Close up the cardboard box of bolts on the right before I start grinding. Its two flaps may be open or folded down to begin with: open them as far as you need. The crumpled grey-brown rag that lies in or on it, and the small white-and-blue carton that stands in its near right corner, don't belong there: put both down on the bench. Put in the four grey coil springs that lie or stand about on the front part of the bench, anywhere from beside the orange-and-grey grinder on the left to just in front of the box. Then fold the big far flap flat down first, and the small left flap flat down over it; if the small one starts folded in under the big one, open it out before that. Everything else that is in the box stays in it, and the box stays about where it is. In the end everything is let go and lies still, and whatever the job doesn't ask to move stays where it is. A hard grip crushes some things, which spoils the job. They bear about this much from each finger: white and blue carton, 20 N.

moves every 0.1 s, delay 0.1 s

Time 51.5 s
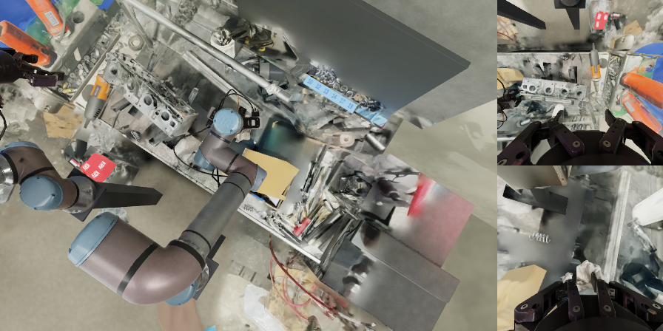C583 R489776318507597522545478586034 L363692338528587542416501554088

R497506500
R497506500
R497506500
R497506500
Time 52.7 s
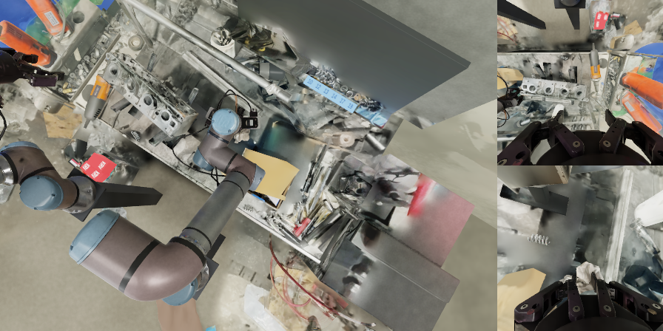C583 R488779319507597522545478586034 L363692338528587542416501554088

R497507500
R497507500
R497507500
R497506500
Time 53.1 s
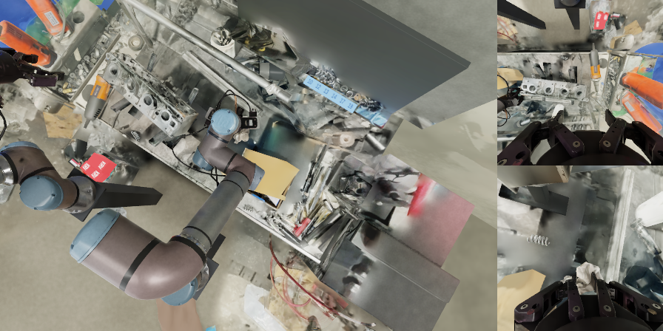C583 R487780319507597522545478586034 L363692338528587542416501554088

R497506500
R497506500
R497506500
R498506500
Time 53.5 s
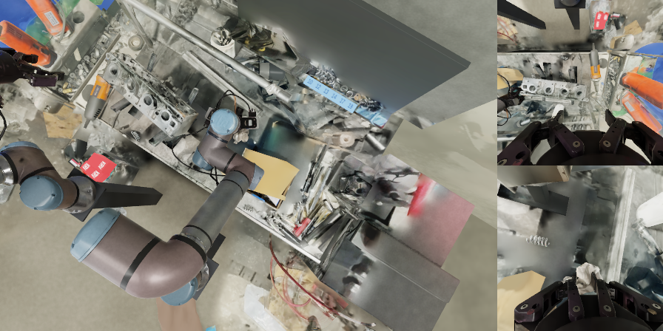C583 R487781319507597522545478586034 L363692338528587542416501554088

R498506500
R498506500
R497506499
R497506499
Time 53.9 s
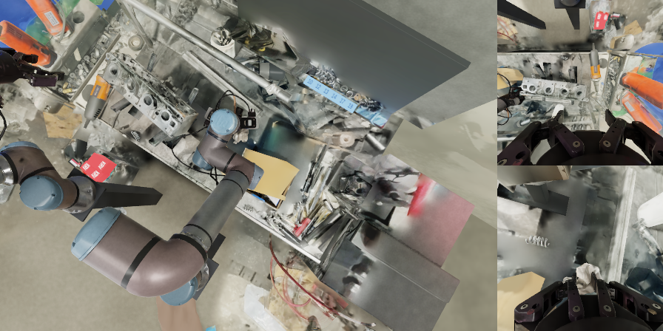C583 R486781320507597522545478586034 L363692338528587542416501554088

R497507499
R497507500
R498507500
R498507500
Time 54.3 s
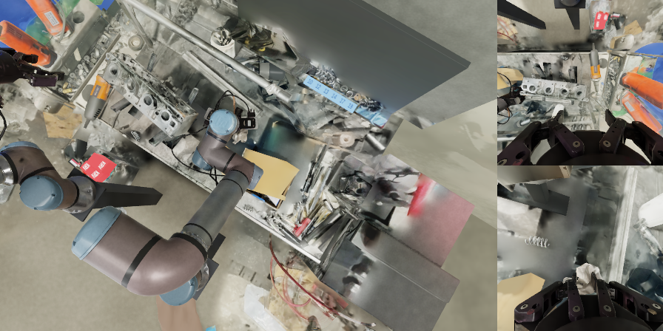C583 R486782320507597522545478586034 L363692338528587542416501554088

R498506500
R497506500
R497506500
R497506500
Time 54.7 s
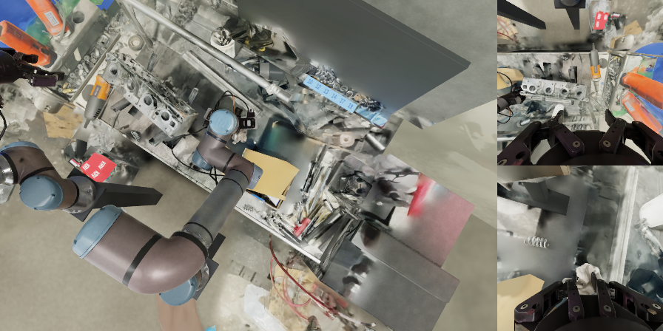C583 R485783320507597522545478586034 L363692338528587542416501554088

R497507500
R497507500
R498506499
R498505499
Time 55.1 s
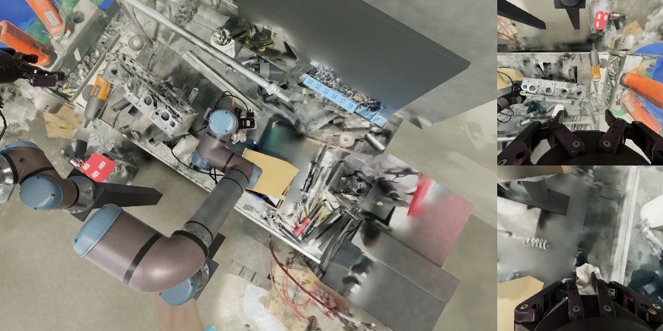C583 R485784320507597522545478586034 L363692338528587542416501554088

R499504499
R499503499
R499503499
R499502499
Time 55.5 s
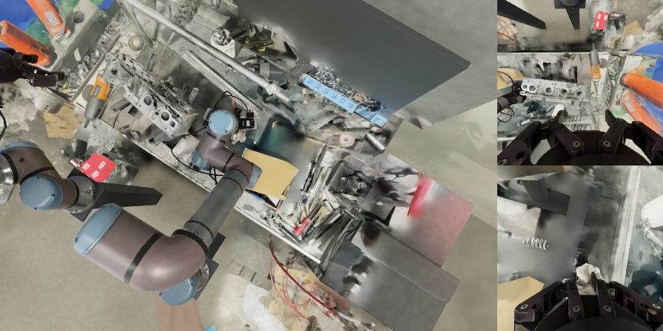C583 R485785320507597522545478586034 L363692338528587542416501554088

R499502499
hold
hold
hold
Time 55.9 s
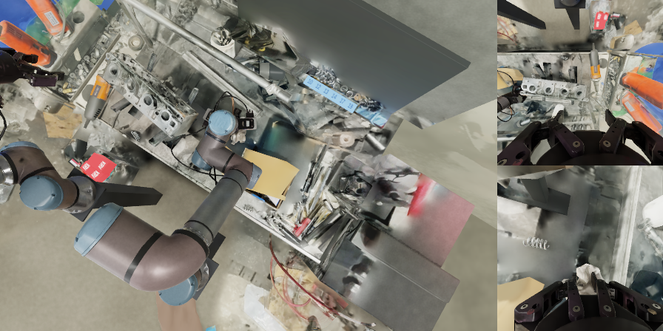C583 R484785320506597521545478586034 L363692338528587542416501554088

hold
hold
hold
hold
R501499501500500500540
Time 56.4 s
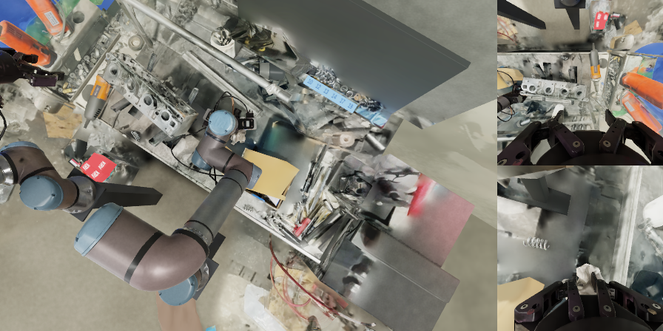C583 R484785320506597521545478586034 L363692338528587542416501554088

R501499501500500500540
R501499500500500500540
R501499500500500500540
R501499500500500500540
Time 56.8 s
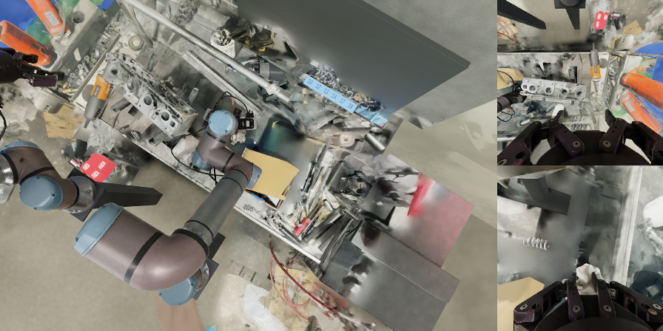C583 R484785320506598521545478586044 L363692338528587542416501554088

R500500500500500500536
R500500500500500500520
R500500500500500500514
R500500500500500500513
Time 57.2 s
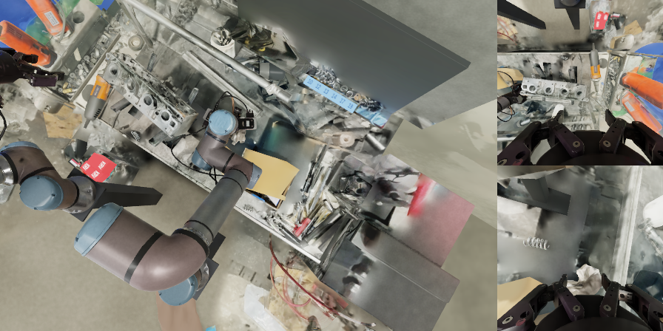C583 R484785320506598521545478586078 L363692338528587542416501554088

R500500500500500500506
hold
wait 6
R500476500
R500452500
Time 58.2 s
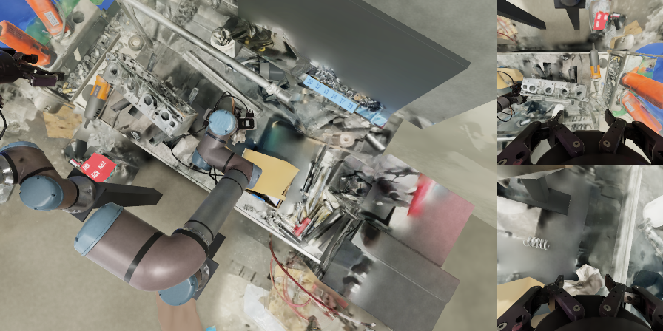C583 R484785320506598521545478586087 L363692338528587542416501554088

R501430499
R503415498
R514416485506498497500
R525419473512496494500
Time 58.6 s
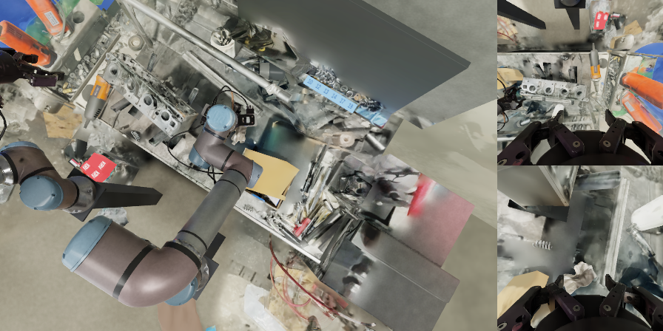C583 R485771320506598521545478586087 L363692338528587542416501554088

R536427460518493492500
R544435451521492490500
R535453460517493492500
R538456457518493492500
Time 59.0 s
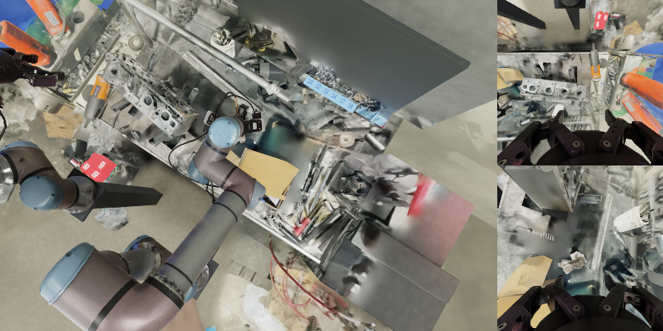C583 R493752312510594534540465585087 L363692338528587542416501554088

R540456455519492491500
R532466464515494493500
R523476474511495495500
R512487485506497497500
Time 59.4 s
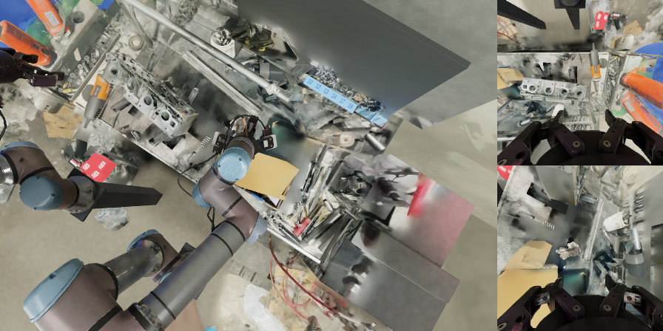C583 R502742302514587548532450581087 L363692338528587542416501554088

R506494492503499498500
R502498496
R501499498
hold
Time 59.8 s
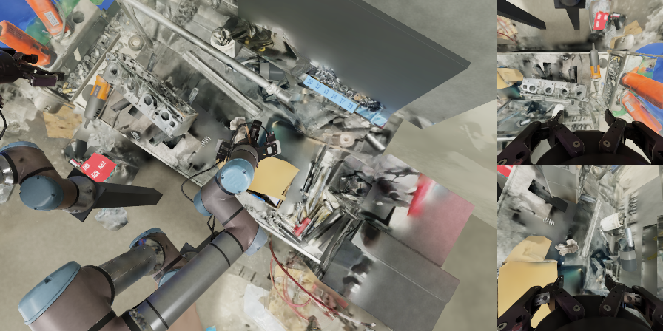C583 R504740299515585551530447579087 L363692338528587542416501554088

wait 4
R501503497500499501500
R506509486
R513518469501496501500
R519528450502495502500
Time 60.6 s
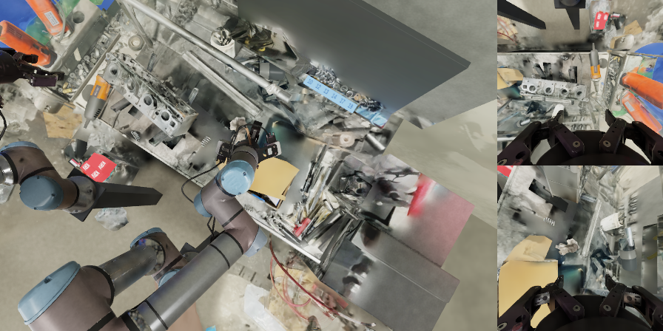C583 R505740298515584552529446579087 L363692338528587542416501554088

R523535434504493501500
R523541423507492501500
R520543418510493499500
R515543418513494497500
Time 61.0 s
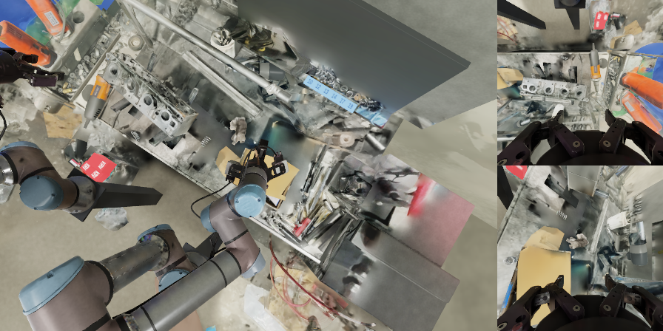C583 R510748284511583554526445579087 L363692338528587542416501554088

R511539424515495495500
R507535433517497492500
R505529444516499491500
R504522456514500490500
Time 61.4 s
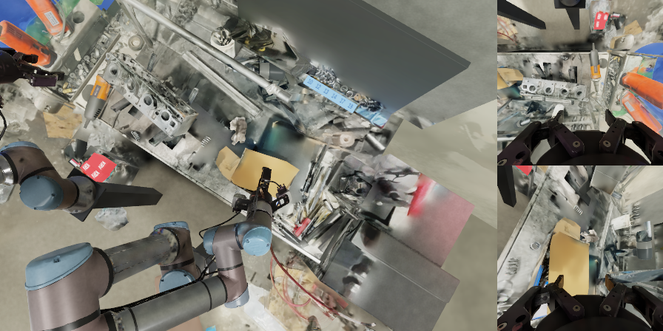C583 R513758265511576564520435573087 L363692338528587542416501554088

R503515469511501492500
R502509481507501494500
R501505489505501496500
R500503494502500498500
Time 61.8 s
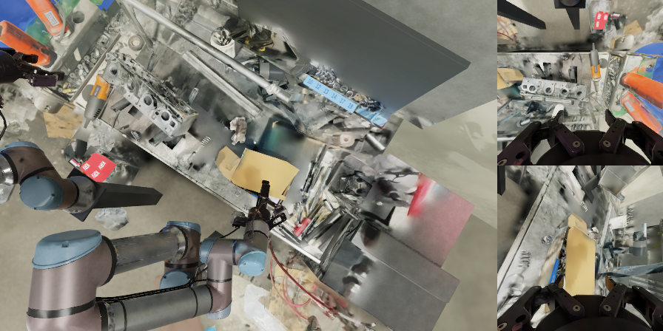C583 R514762256516568571516427567087 L363692338528587542416501554088

R500501497
hold
hold
hold
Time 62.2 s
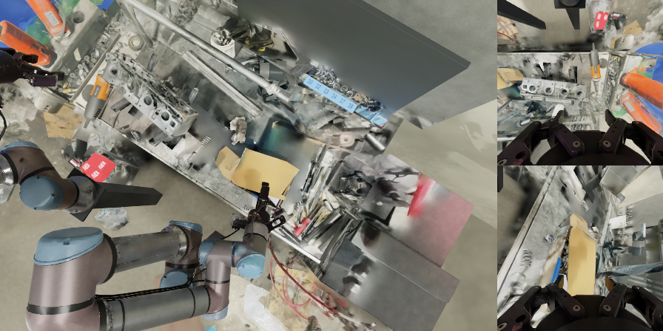C583 R514763255517567572515426566087 L363692338528587542416501554088

hold
R501504505
R503508509
R503509510
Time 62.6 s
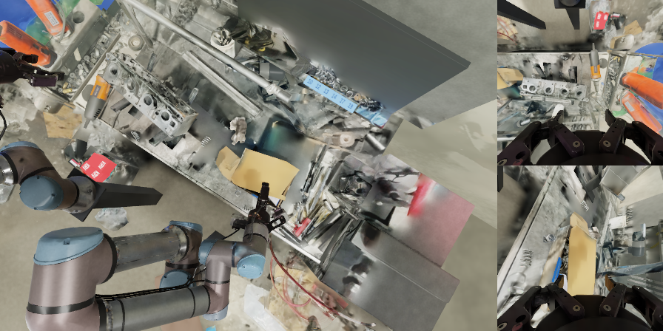C583 R514763255517567572515426566087 L363692338528587542416501554088

R503512513
R503513515
R502512513
R503513515
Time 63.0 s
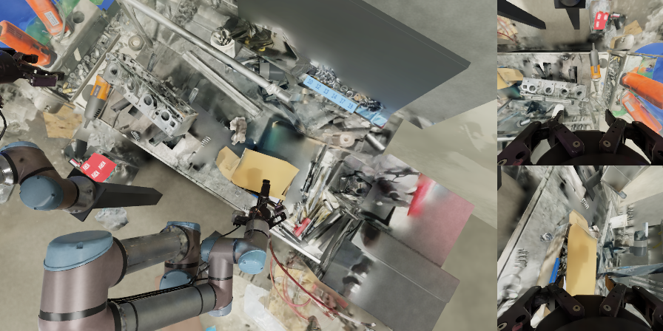C583 R515766258517567572515426566087 L363692338528587542416501554088

R503514515
R503513514
R504504513
R506496512
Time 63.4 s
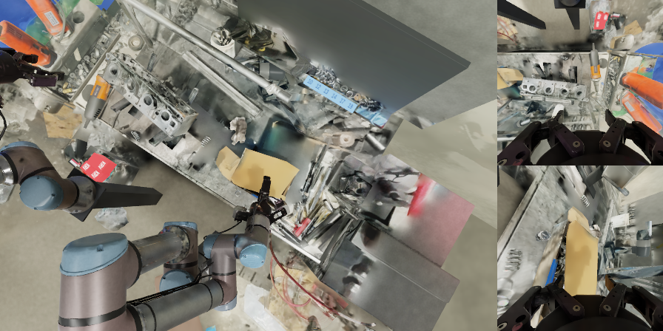C583 R516769261517567572515426566087 L363692338528587542416501554088

R508484512
R509476512
R510465515
R511456518
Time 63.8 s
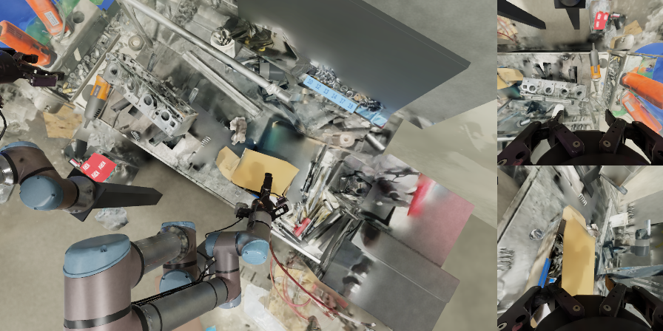C583 R517766264516567572515426566087 L363692338528587542416501554088

R514448527
R516443536
R520444546
R522446554
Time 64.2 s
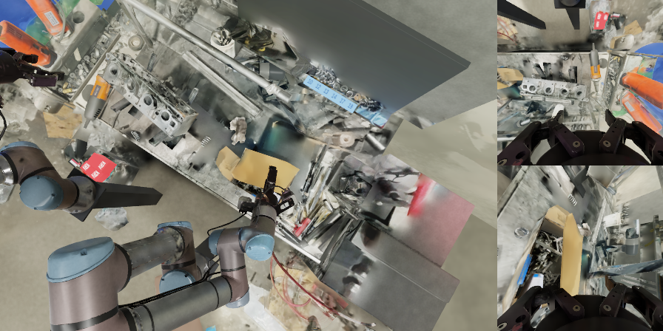C583 R521755270516567572515426566087 L363692338528587542416501554088

R520459549
R517471543
R514480535
R512487530
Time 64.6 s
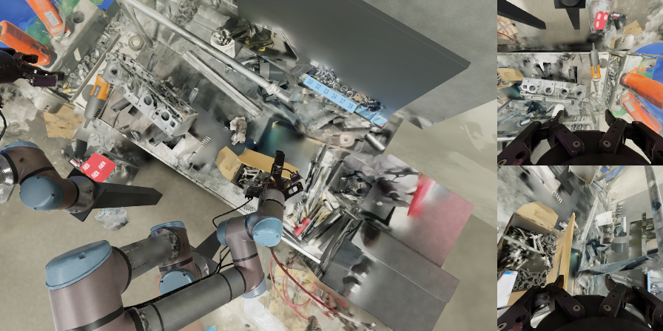C583 R525745281516567572515426566087 L363692338528587542416501554088

R511490526
R510492525
R509493522
R509495522
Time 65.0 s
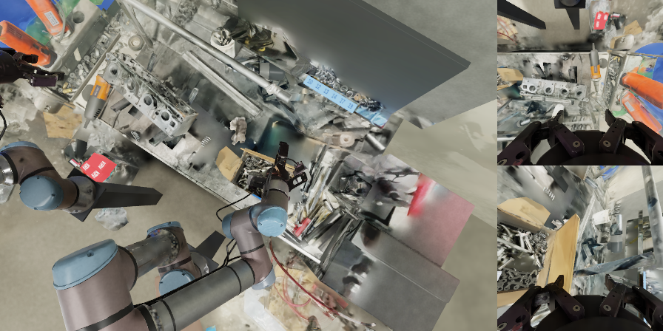C583 R528742288516567572515426566087 L363692338528587542416501554088

R509497522
R509498523
R510499523
R510500523
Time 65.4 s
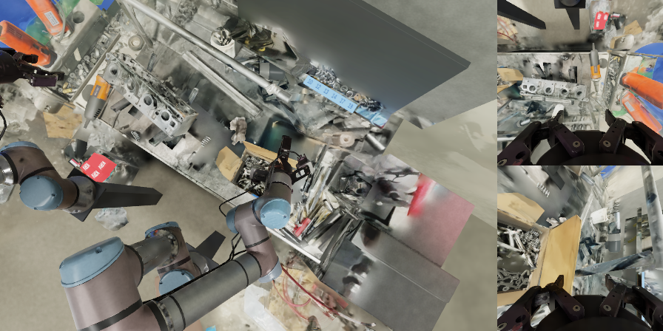C583 R530741293516567572515426566087 L363692338528587542416501554088

R509500523
R509500522
R507500517
R499485500
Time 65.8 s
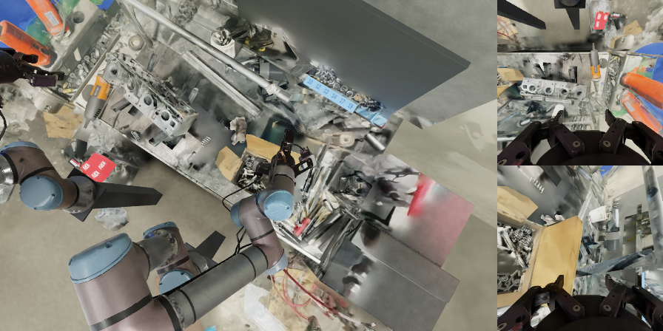C583 R532741298516567572515426566087 L363692338528587542416501554088

R491470483
R490471480
R492476483
R494486489
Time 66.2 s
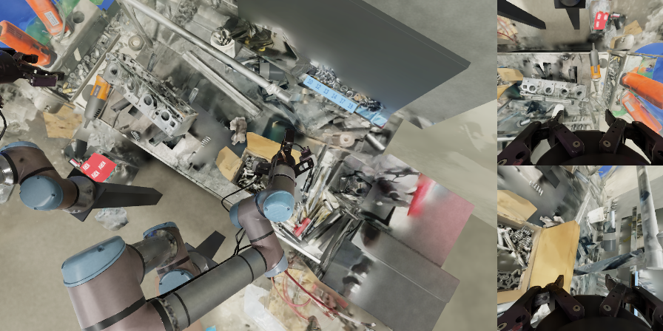C583 R531736296517567572515426566087 L363692338528587542416501554088

R497493495
R498497498
hold
hold
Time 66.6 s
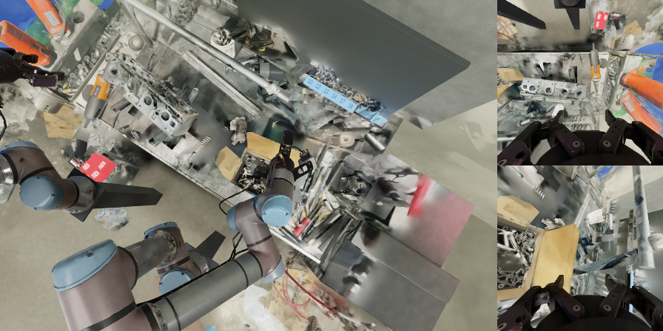C583 R530734294517567572515426566087 L363692338528587542416501554088

hold
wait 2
R501503497499501501500
R504511490495504504500
R508522477488509508500
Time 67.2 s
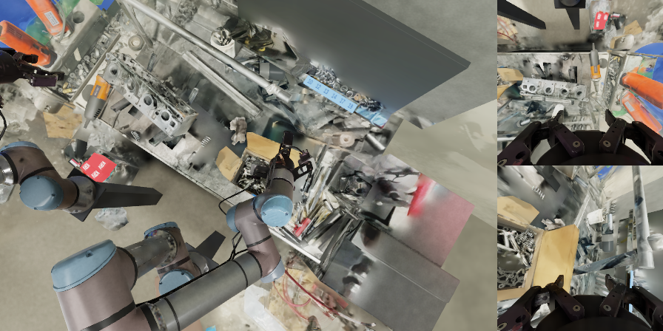C583 R530734294517568572515426566087 L363692338528587542416501554088

R510533461480514513500
R509540444472518516500
R505544428465520519500
R498544414461521520500
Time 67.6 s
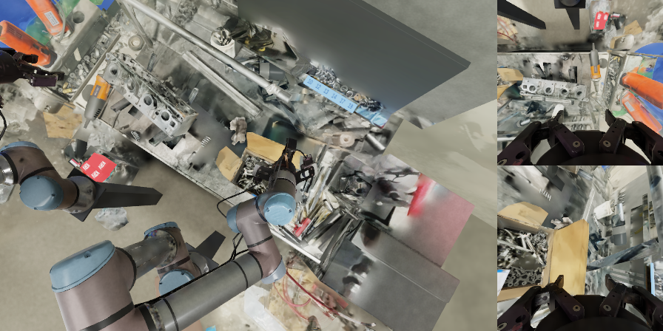C583 R532741286516579559529439573087 L363692338528587542416501554088

R490538405458521520500
R483529401458519519500
R479519405460516516500
R479509417465512513500
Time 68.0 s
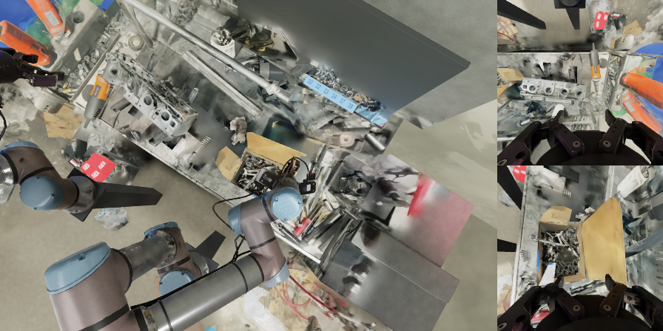C583 R530752264509596527550472582087 L363692338528587542416501554088

R483503436474508510500
R489499458483505506500
R494498475490503504500
R497498487495502502500
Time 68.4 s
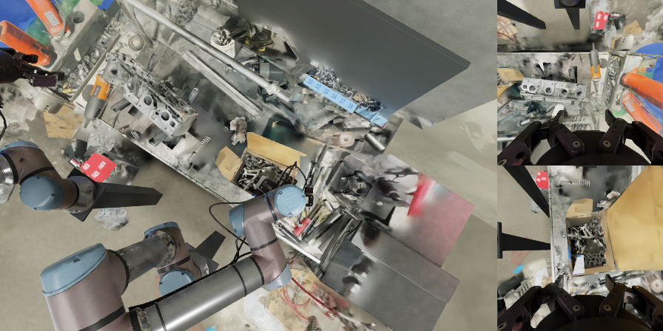C583 R526754248501600503558497581087 L363692338528587542416501554088

R499498494
R500499497
hold
hold
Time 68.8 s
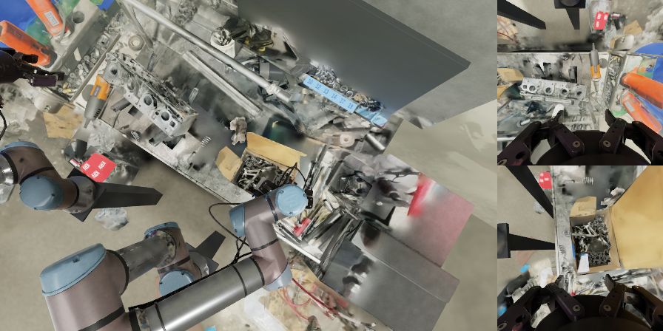C583 R525753245500600500559500580087 L363692338528587542416501554088

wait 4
R502514501
R505546502
R504576501
R501584500
R499568499
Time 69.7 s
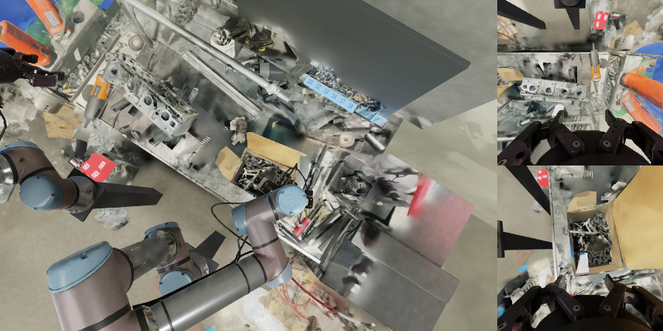C583 R527761246500600500560500580087 L363692338528587542416501554088

R497545499
R497526499
R497514499
R498507499
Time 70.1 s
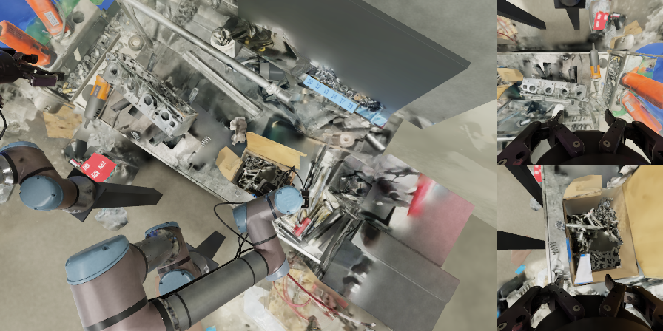C583 R527774246500600500560500580087 L363692338528587542416501554088

R498504499
R499503500
hold
hold
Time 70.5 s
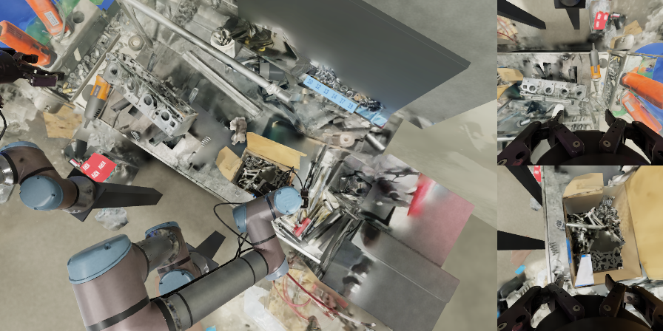C583 R526776245500600500560500580087 L363692338528587542416501554088

hold
hold
hold
R500499500500500500460
R500499500500500500460
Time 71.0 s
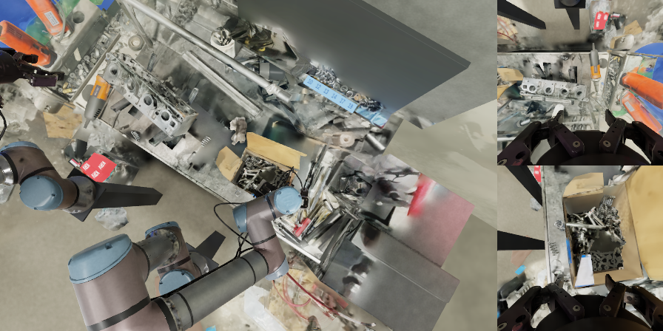C583 R526776245500600500560500580087 L363692338528587542416501554088

R500499500500500500460
hold
R501498500500500499460
R501499500500500499475
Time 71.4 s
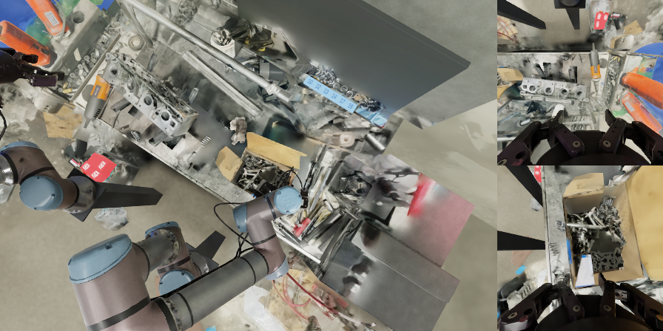C583 R526776245499600500560500580056 L363692338528587542416501554088

R500499500500500499490
R500500500500500500490
R500500500500500500495
hold
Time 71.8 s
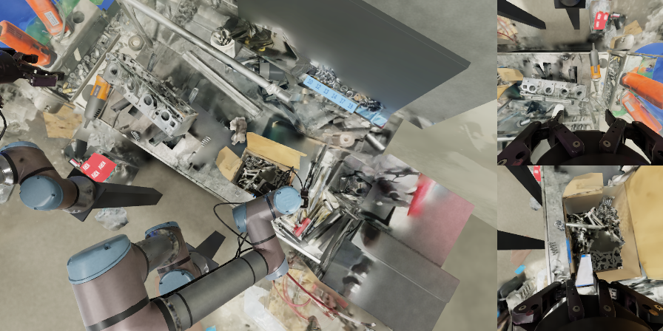C583 R527775245500600500559500580039 L363692338528587542416501554088

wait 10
R500480500
R500460500
R500440500
R500426501
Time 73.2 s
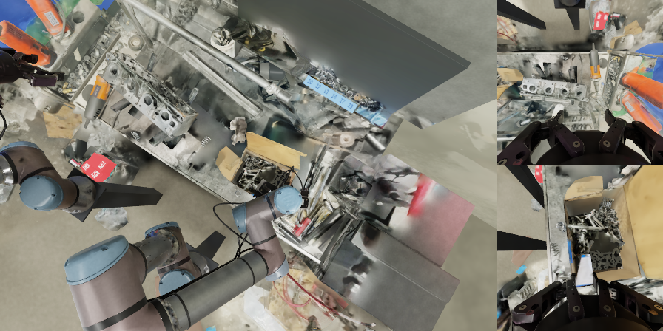C583 R526772245499600500559501580038 L363692338528587542416501554088

R489424505
R478425509
R463432515
R451439519
